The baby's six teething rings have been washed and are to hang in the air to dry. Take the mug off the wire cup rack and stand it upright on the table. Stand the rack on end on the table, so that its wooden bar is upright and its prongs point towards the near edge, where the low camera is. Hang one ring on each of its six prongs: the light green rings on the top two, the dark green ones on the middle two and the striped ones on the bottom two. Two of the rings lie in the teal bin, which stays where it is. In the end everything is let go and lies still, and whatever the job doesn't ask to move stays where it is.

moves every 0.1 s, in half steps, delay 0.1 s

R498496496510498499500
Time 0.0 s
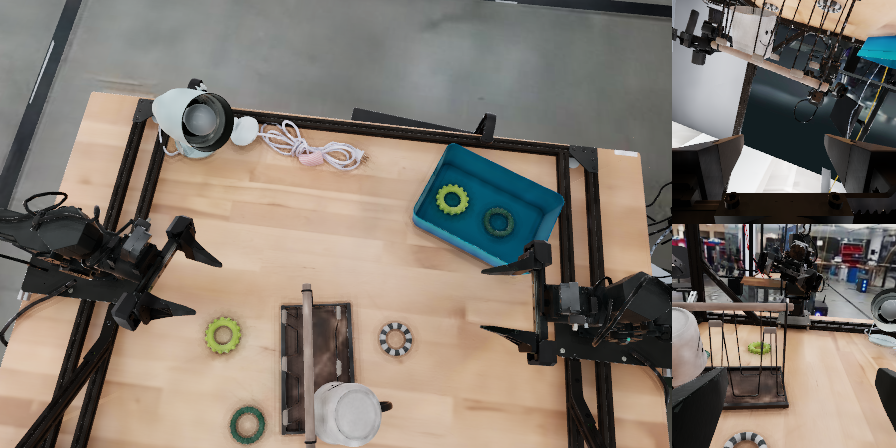C571 R557679281400504506505494600080 L453677285594499466533527590080

R493492493520498498500
R486494484546494495500
R479498478565492490500
R472504467585488488500
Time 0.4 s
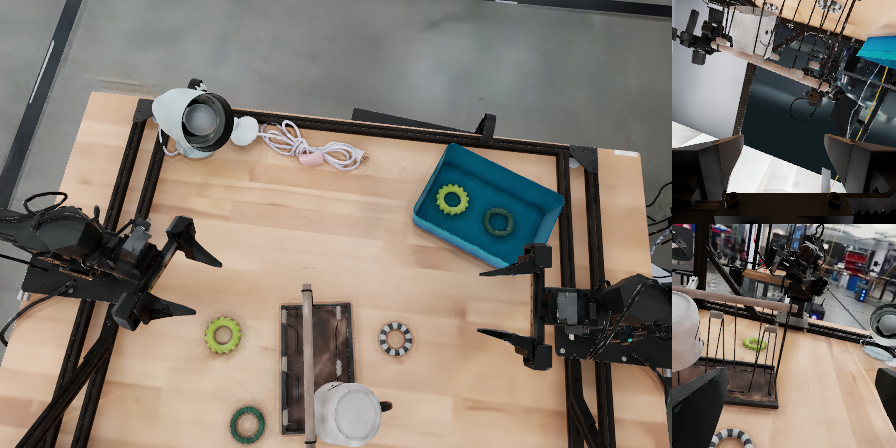C571 R553678277400509502499459591080 L453677285594499466533527590080

R469510461595486487500
R471514455600484490500
R470516453600480492500
R472518451598478495500
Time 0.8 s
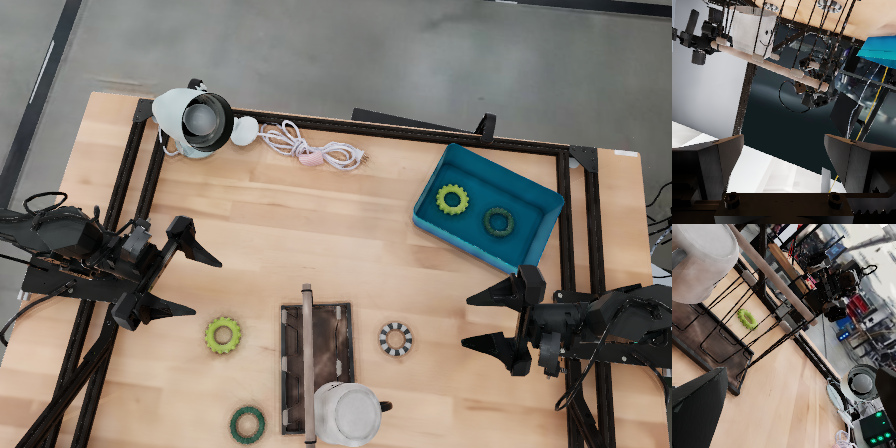C571 R548682268401516498485411543080 L453677285594499466533527590080

R472516451598478495500
R472514451598478497493
R470514453598478497493
R471512455598476497487
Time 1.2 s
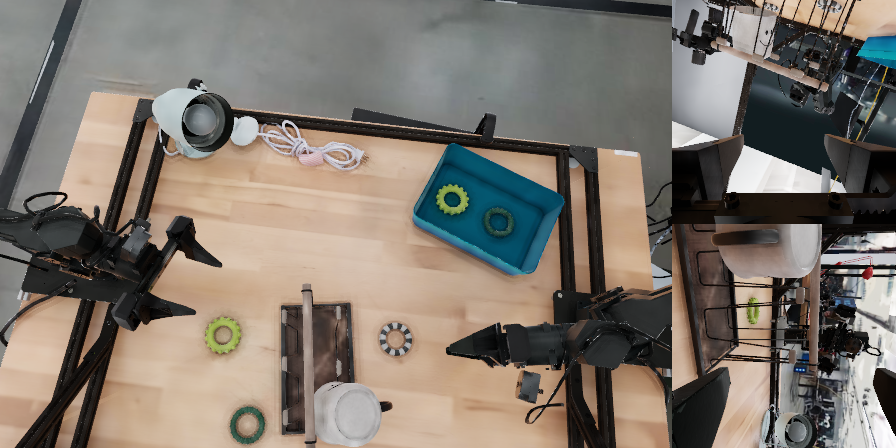C571 R542687258403524494478406473072 L453677285594499466533527590080

R473512459598476497490
R473512459598474497485
R471510457597472499490
R473516455597468499486
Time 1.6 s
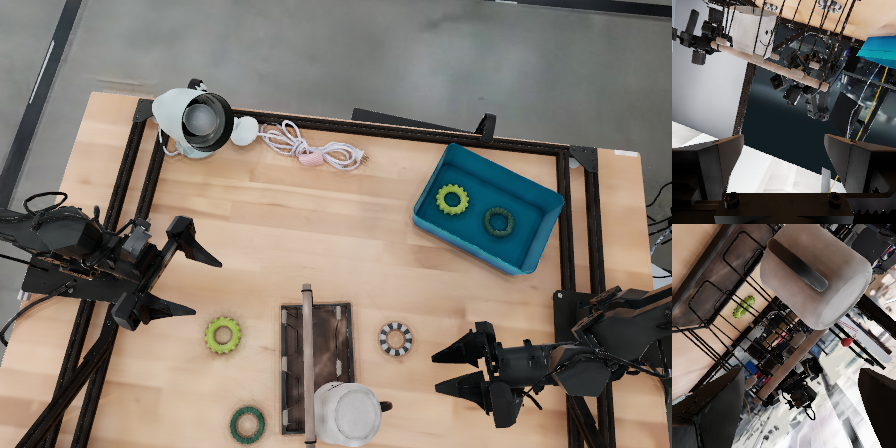C571 R537689251405530493486439422057 L453677285594499466533527590080

R474518453597466501490
R471526457583470504488
R470532463569474508492
R471536477538486514500
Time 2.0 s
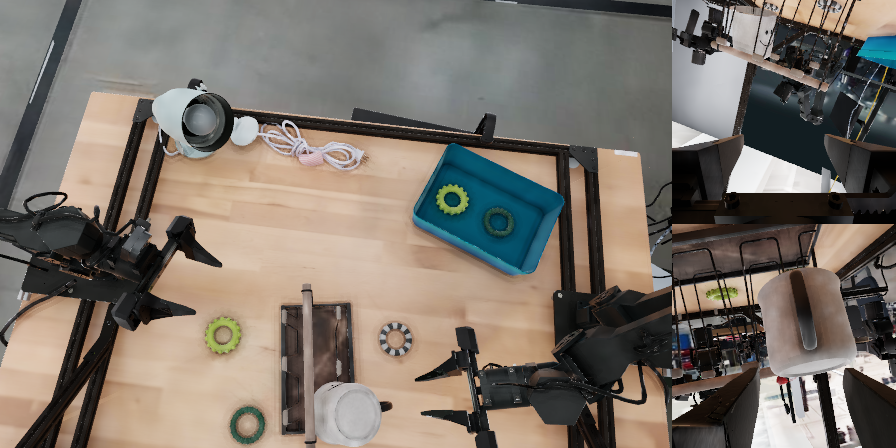C571 R531695244406533491507493400041 L453677285594499466533527590080

R473538489514494516500
R481530494499498512500
R490518497499500506500
R496508496
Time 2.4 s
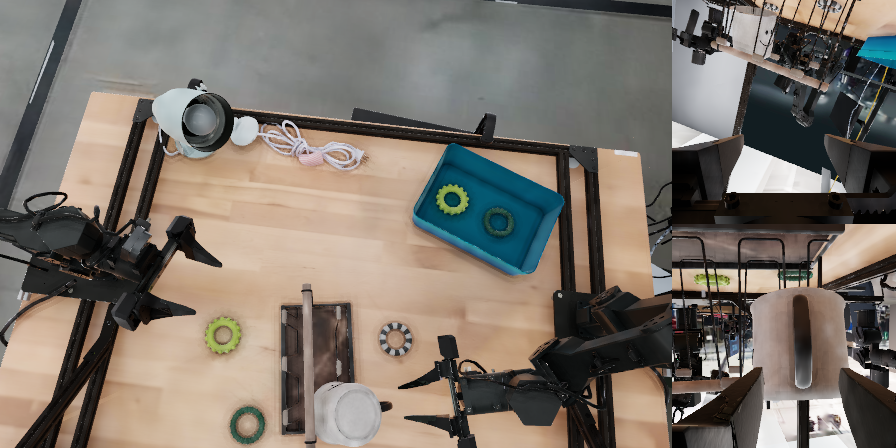C571 R527701243404526490510500401041 L453677285594499466533527590080

hold
hold
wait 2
R494504499499498508500
R483506496498498514500
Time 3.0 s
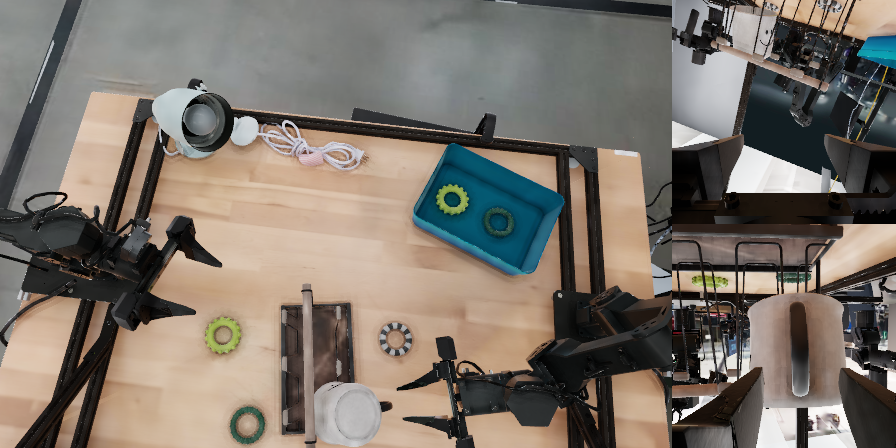C571 R527702242404525490510500401041 L453677285594499466533527590080

R473510497496498519492
R465510494496498519492
R467506496499500512495
R469502496
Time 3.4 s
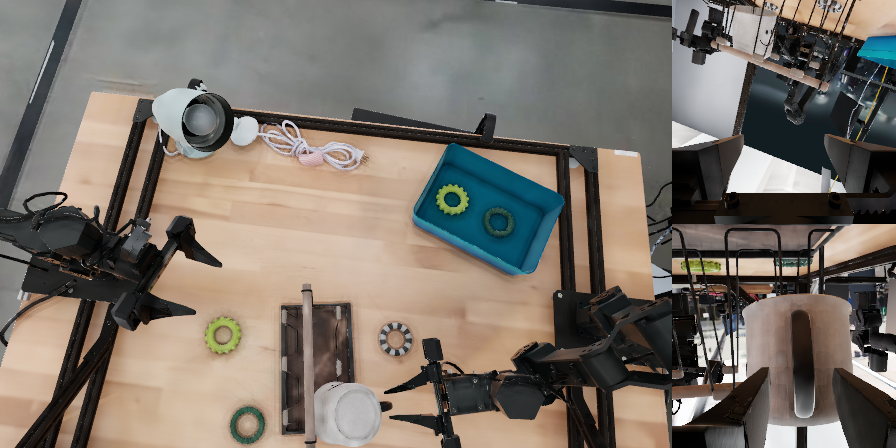C571 R520703242401513489511499401033 L453677285594499466533527590080

R477502497
R486502498
R494502499500498500467
R498500498500498500467
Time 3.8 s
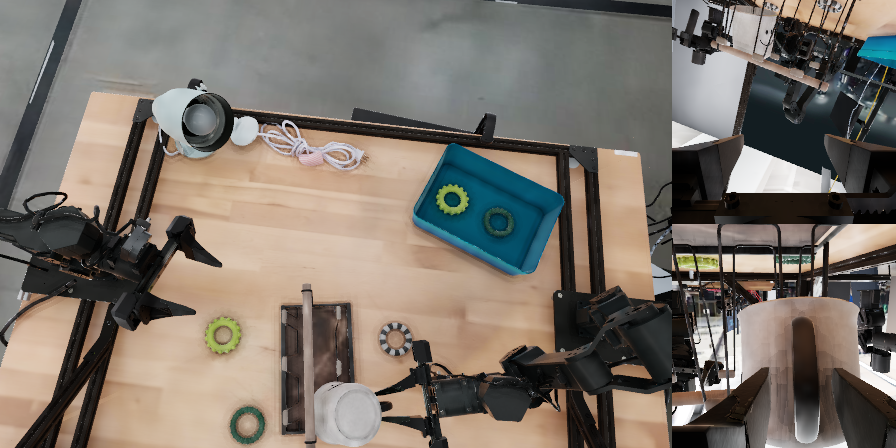C571 R517704241401513489511499401020 L453677285594499466533527590080

R500498498500500500481
R500498500500500500492
R500498500498500500492
R500500498498500500492
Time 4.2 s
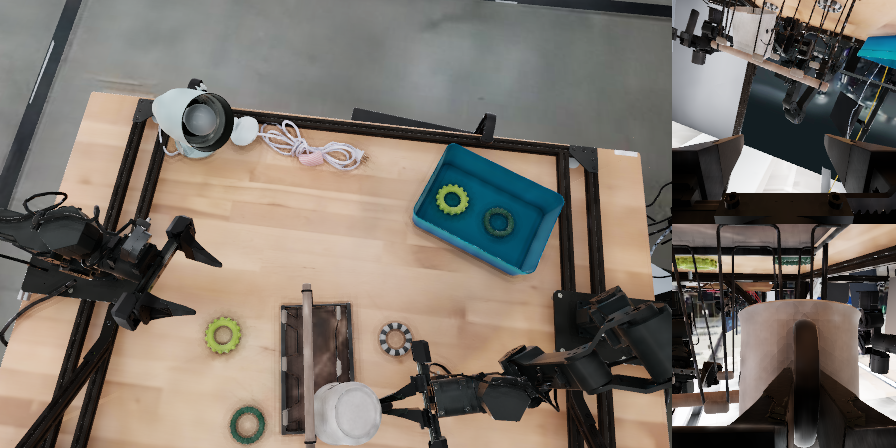C571 R517704241402514489511500401009 L453677285594499466533527590080

hold
hold
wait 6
R502494500
R504490500
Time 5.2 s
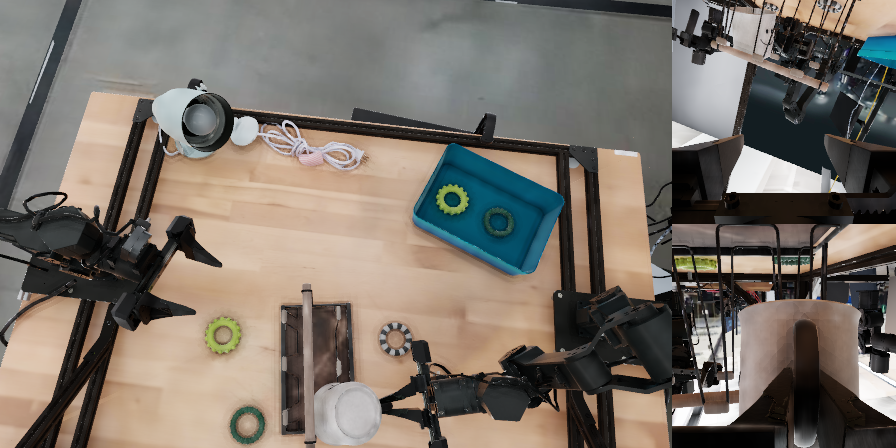C571 R517704241402514489511499401009 L453677285594499466533528590080

R510474501
R512462503
R522440501
R528424501
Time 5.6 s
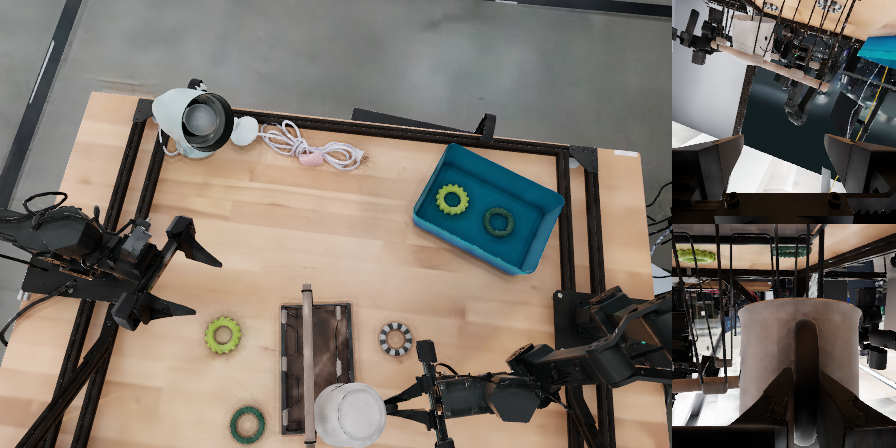C571 R520697241402514488512499401009 L453677285594499466533528590080

R534414502
R536410502
R527426493482498498492
R518442482463498494492
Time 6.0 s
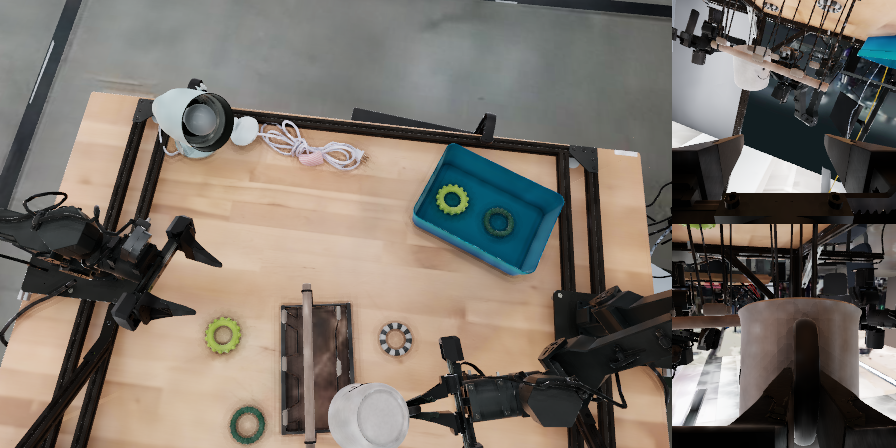C571 R526681240402514488512497401009 L453677285594499466533528590080

R506466465438496487492
R498482452421496483492
R496490450413496478492
R498492448415496476492
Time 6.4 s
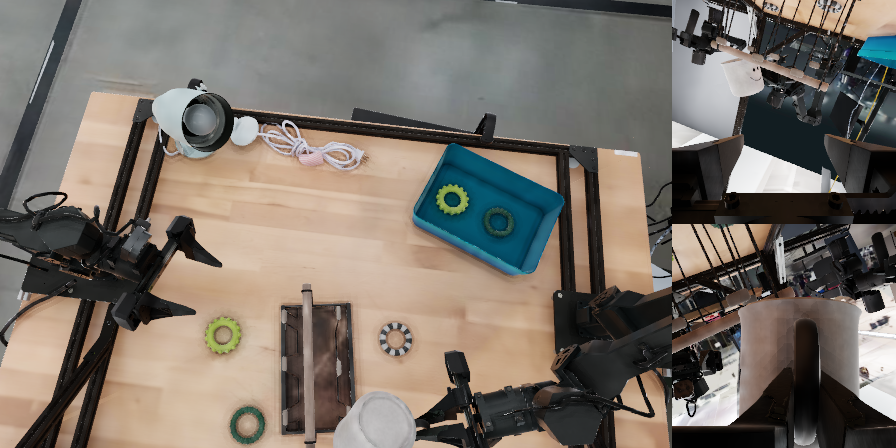C571 R527677232404517480509448415009 L453677285594499466533528590080

R500494450416496472492
R502498451418498469492
R501500460420500467492
R502502464419500465492
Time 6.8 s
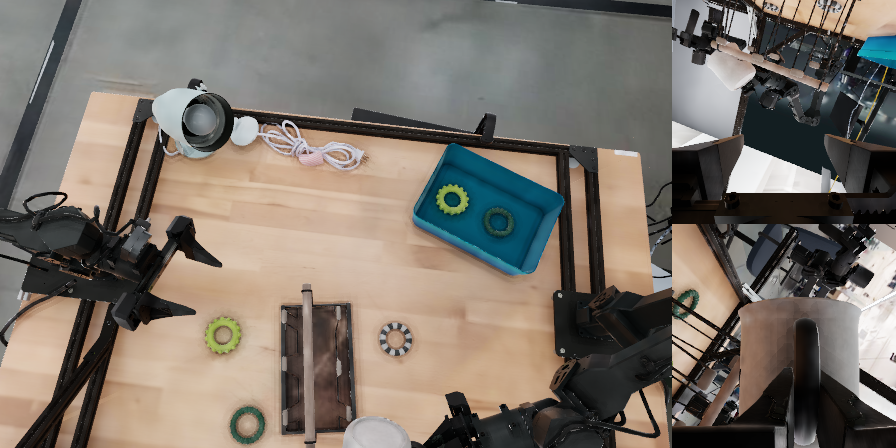C571 R527677221408523468489407464009 L453677285594499466533528590080

R502506470419500465492
R503508475421500463492
R502512482421500463492
R502514486421500461492
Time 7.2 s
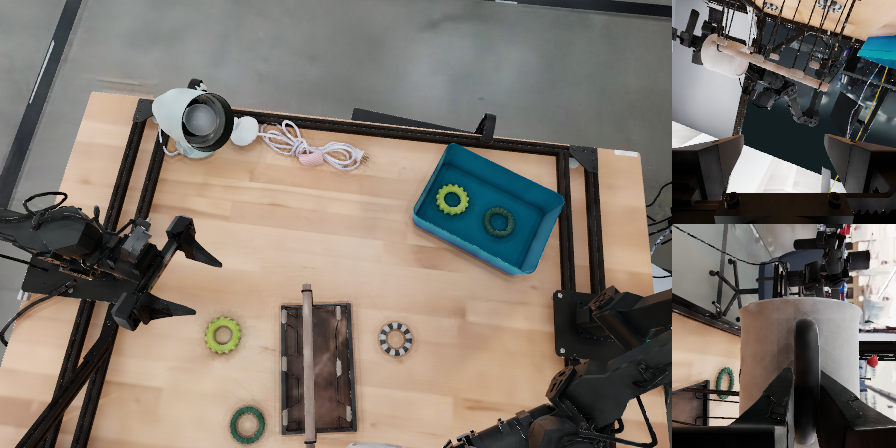C571 R528679216413526459467406511009 L453677285594499466533528590080

R503520494423502459492
R502522500425500459492
R504524504424500457492
R507522505426502454492
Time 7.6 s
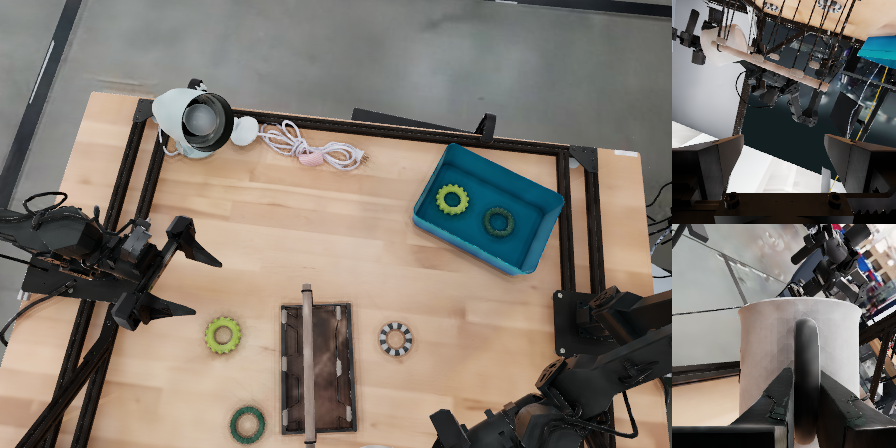C571 R528683216419525448445438556009 L453677285594499466533528590080

R511524507430502450492
R511526509431502448492
R509534507447502458492
R507542505462502470492
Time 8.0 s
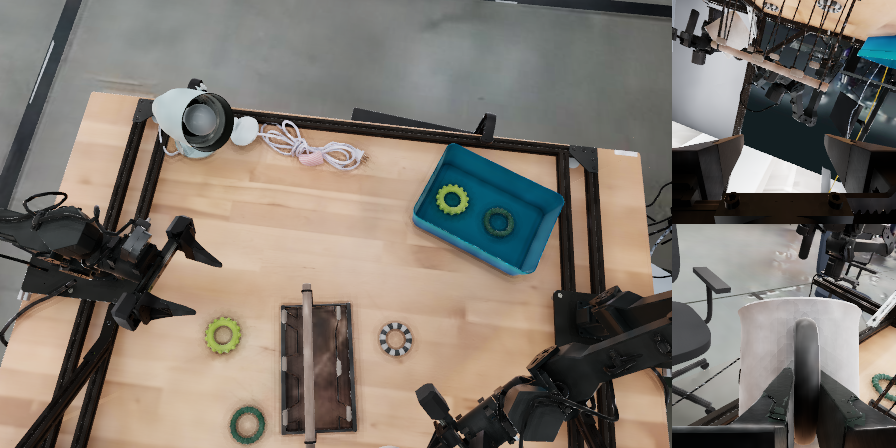C571 R530688218425526439436492576009 L453677285594499466533528590080

R504546502482500486492
R498544502493500495492
R500532500
R500520500
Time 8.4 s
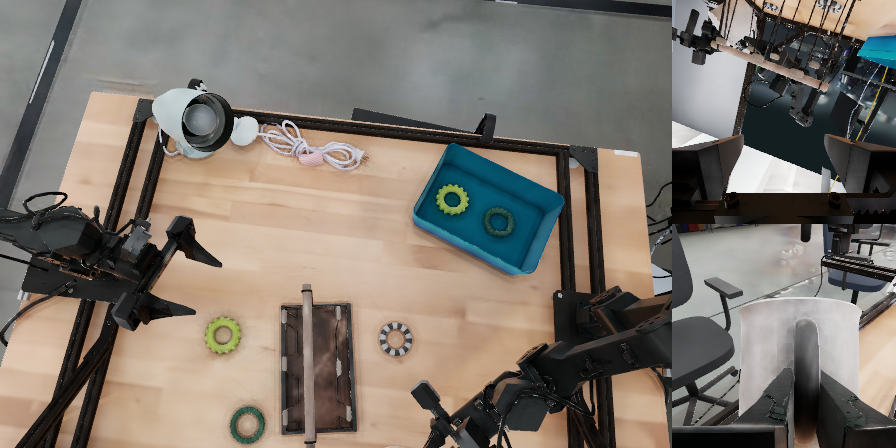C571 R531697218426526438436502577009 L453677285594499466533528590080

R500508500
hold
hold
hold
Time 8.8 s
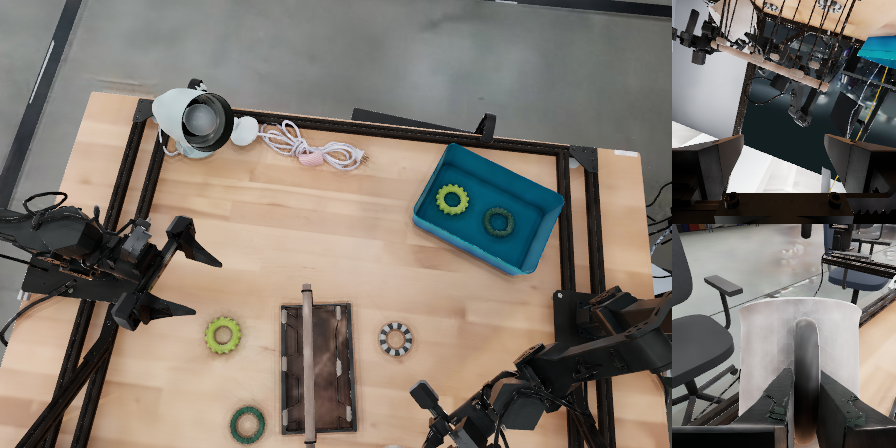C571 R531698218426526438436501577009 L453677285594499466533528590080

R500496500
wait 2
R500508502
R502516502
R504530504
R507536505
R515536510502500498492
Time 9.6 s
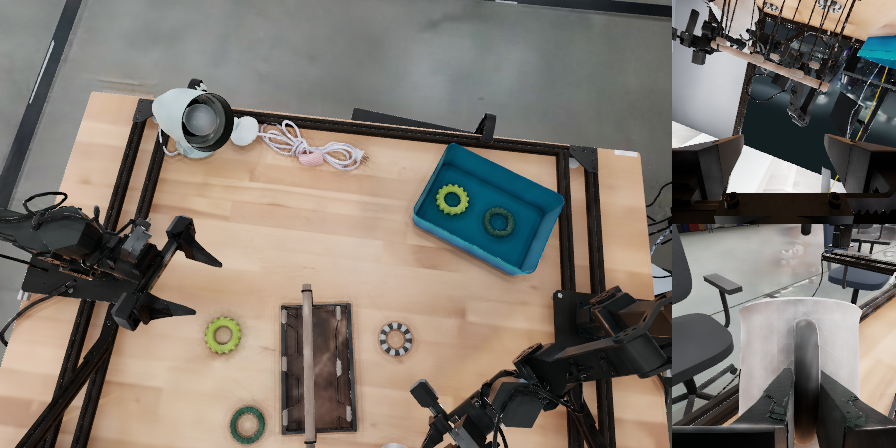C571 R532704219426526438436501577009 L453677285594499466533528590080

R520532516504500496492
R522530516505500493492
R522532518505500493492
R522540518505500491492
